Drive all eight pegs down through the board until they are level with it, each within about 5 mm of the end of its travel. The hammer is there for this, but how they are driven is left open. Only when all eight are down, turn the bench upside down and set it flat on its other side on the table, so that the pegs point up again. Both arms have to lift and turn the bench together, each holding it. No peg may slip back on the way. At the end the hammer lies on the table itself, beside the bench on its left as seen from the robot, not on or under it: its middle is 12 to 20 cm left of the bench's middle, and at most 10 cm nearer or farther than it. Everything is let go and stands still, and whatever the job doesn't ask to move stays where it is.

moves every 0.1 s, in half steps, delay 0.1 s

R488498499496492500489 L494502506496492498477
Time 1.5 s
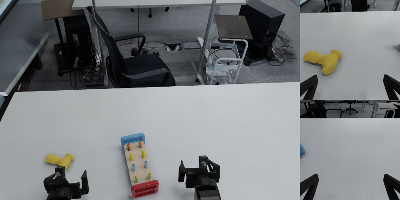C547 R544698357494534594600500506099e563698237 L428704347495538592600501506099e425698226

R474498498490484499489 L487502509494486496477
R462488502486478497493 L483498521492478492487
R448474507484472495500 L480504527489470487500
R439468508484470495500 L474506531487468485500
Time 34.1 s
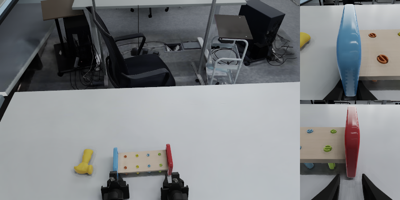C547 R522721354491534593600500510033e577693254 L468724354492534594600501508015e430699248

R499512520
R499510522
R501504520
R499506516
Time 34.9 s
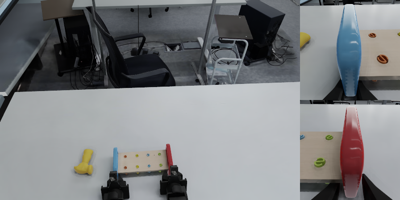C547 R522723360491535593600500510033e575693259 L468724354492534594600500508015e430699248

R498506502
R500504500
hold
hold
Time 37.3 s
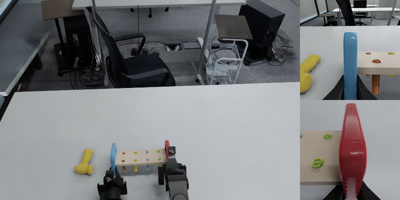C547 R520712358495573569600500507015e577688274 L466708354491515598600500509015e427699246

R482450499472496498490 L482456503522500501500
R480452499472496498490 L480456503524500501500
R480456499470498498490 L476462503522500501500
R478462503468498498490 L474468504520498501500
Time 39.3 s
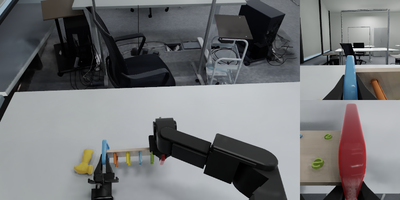C547 R514696357501600493600499508015e574637323 L459691358493468594600501508015e424697249

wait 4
R498494506 L498484500494500500490
R497490512 L496466500488500499490
R493486520504498500509 L494454504478500499490
R493488524e489466513 L492454508470502498490
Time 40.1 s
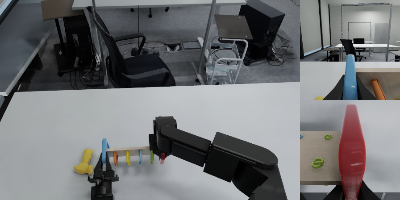C547 R513695358501600492600500507015e574635324 L459690359492478597600499509015e424697249

R493494524506500500500e489464515 L489458511472502498490
R497492524506500498500 L495456514476504499490
R497504518504502498500 L497462518474504498490
R499510516 L495464516472504500490
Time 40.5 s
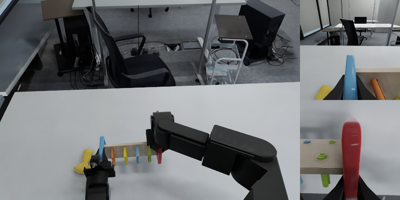C547 R511692362500600496600501509015e572630326 L456689363491506599600499509015e420696253

R497510518502502498500e485476511 L493462518474504500490
R497508518504502498500e485468511 L493460520476502499490
R499506520506500494500 L497462520476502497490e493484546
R497514516 L495464522476504499490
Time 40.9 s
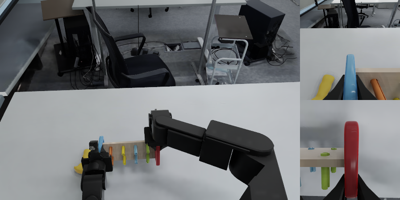C547 R509692365499600498600501508015e569626328 L454690366492534594600500509015e417693261

R495520512502502500500 L491472521474502498490
R495524512e484494505 L491474523474502498490
R495530510502504498500e482496505 L489482525474502498490
R497528510504500494500 L490488525472502496490
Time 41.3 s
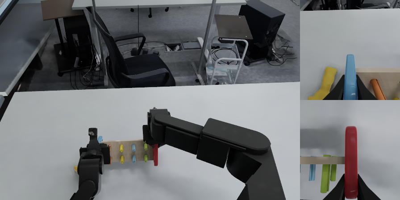C547 R507693368498600500600502507015e567625328 L452691369493557582600502508015e416689271

R494534506 L486494527470500496490
R496538504500502498500 L488498527470500498490
R496542502500502498500 L487504525470500498490
R498548498 L489510523468500498490
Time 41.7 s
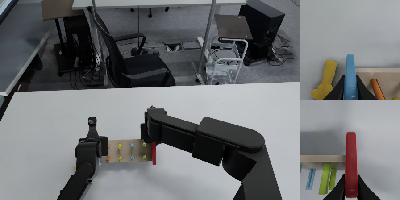C547 R505695371498600503600501507015e563625329 L450694373495577564600501507015e415683280

R498550494500500498500 L489510523468500498490
R500548496 L490510525468500498490
R502548492498502498500 L493510524468498498490
R502548492500502498500 L493512522468498498490
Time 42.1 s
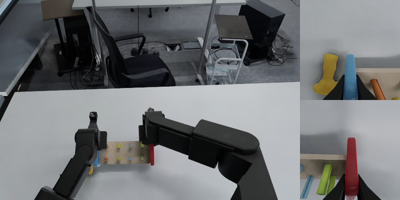C547 R503699373498600506600501507016e561628329 L448699375497591541600501506015e414677289

R501546490 L491514519466498498490
R501546488498502498500 L491514518466498498490e462404574
R497544484 L483504515468502506490
R493540484498498500500 L479502509467502508490
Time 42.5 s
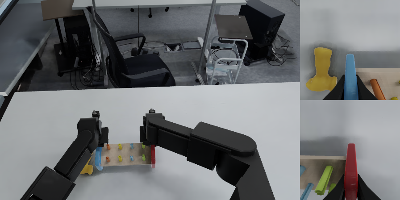C547 R504703375499600509600501505015e560630329 L449705376502599514600497507015e413665300

R495532484 L480500501479500509490
R497528484 L482494497491500510490
R499524486 L491496487496500504490
R499524486 L489492487496502504490
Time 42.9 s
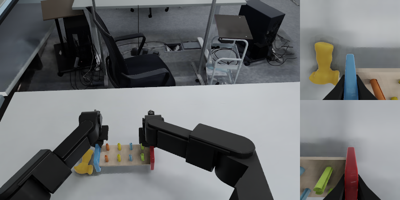C547 R503704375498600509600501506015e560632329 L448706375501600499600499508015e410652309

R501520488 L493490488496502504490e481466509
R503520490500500498500 L493490488498504504490
R504516494 L496488494
R506510494 L498488498
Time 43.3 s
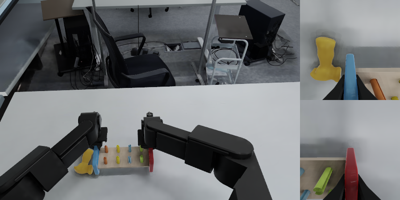C547 R502706373498600509600501507015e559633328 L447707373500600496600501508015e408648310

R508508496 L500488500
R508508498 L498488500
R506506498 L500488500
R506504498 L500488500
R504504498 L500490502
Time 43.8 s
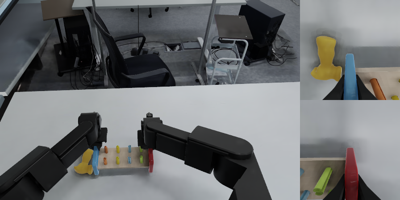C547 R502706373498600509600501507015e559633328 L447707372499600495600501508015e408648310

R506504498 L500490502
R504504498 L500492502
R504504498 L502494504
R506504498 L502494504
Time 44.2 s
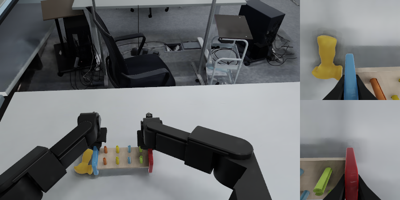C547 R501706373498600509600501508015e559633328 L447706372499600496600501508015e407648310

R506504498 L502494504
R504514498496500496500 L502510504498500496490
R504522498494500492500 L502524506496500494490
R508526500495502490500 L498534504492496492490
R510528501496502492500 L500538500492494492490e508490508
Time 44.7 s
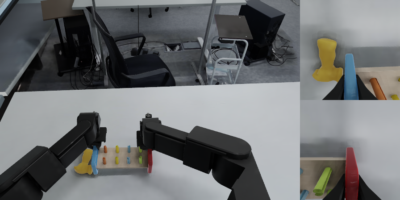C547 R501707373500600507600500507016e558633328 L446707373500600496600500505015e407648310

R512526501496502494500 L504534498494494494490e507484512
R506526494 L494518502
R504516500 L492512504
R506514498 L494514500
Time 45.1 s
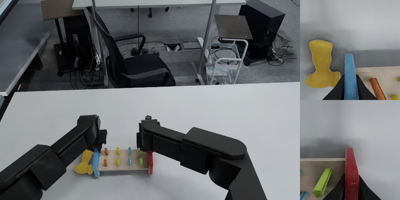C547 R502710373502600506600497507016e555634328 L447711373504600494600497507016e408646311

R506514498 L496514500e504486508
R506512498 L498512498e504486508
R502510496498500500515 L492504502498498504515
R504508496498500500515 L494506500498498502515
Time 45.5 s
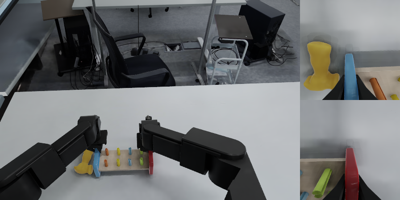C547 R502711373503600506600497507018e555635328 L447712373504600494600496507016e408644312

R502504498500500500510 L494508500500498502513
R500492508 L495520490
R499488510 L497520488
R500490508 L499518490
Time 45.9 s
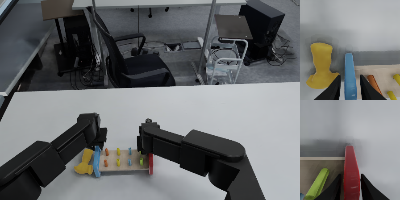C547 R502714371503600505600496507029e555636328 L447710375505600495600496507029e408643313

R500492506 L498514492
R500476506 L496490496
R500458506 L496470498
R500424506 L500434502
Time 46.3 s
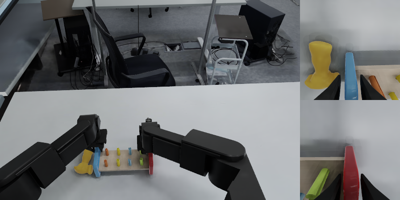C547 R503712372504600505600496506029e555635328 L447711373505600493600496508029e408643312

R498406502 L498404506e473428514
R503416490512496503500 L490406501520502503500e450430501
R513440477522496505500 L475426490535504510500
R518460461522494505500 L478456465532506506500
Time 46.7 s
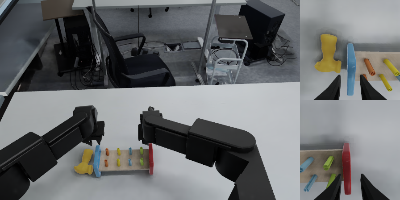C547 R505696373504599511600496503029e560626329 L446697373504600500599496511029e402634313

R515466457520492507500 L486468457530508504500
R505468456520490507500 L494462462532508504500e448480469
R509468456520492507500 L492458463530506504500e450476471
R513468457520494507540 L486454461528508506540
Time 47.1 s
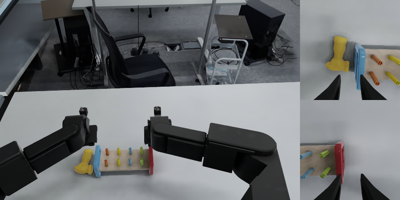C547 R510688369501596527600498504029e571625327 L441691367499598521599499510029e391633306

R515468457520494507540 L488448471534506506540
R504482466510494505540 L495468476520504501540
R493498476502494502538 L505490482506506498537
R491504487498496502526 L504502492500504500526
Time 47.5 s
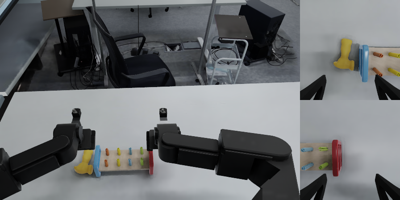C547 R513683364499593537600499505081e578626324 L439684363497593537600500508081e384631301

R493504488498496502511 L500500496500502500511
R493504490 L500496498
R493504490 L500496498
R494504492 L500498496
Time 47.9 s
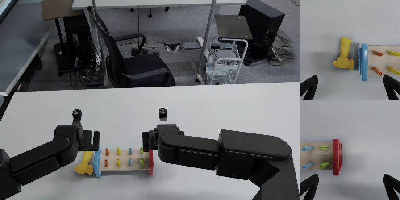C547 R513683364498593537600500505098e578626324 L439684363497593537600500507099e384631301

R496502494
hold
hold
hold
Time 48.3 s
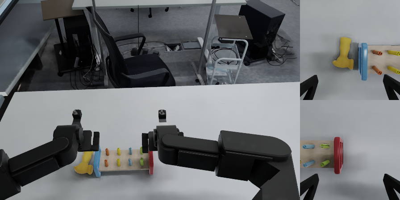C547 R512684363498593537600500506098e578626324 L439684362497593537600500507099e384631301

hold
hold
hold
hold
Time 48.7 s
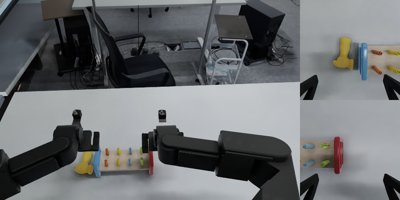C547 R512684363498593537600500506098e578626324 L439684362497593537600500507099e384631301

hold
hold
hold
hold
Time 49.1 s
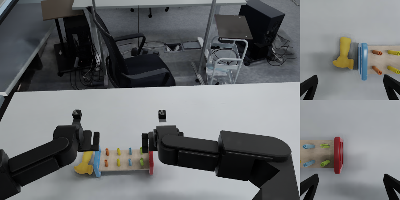C547 R512684363498593537600500506098e578626324 L439684362497593537600500507099e384631301

hold
hold
hold
hold
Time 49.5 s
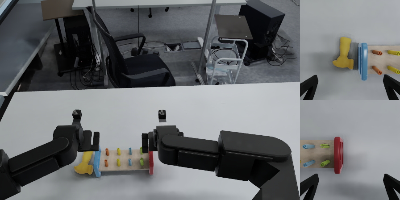C547 R512684363498593537600500506098e578626324 L439684362497593537600500507099e384631301

done
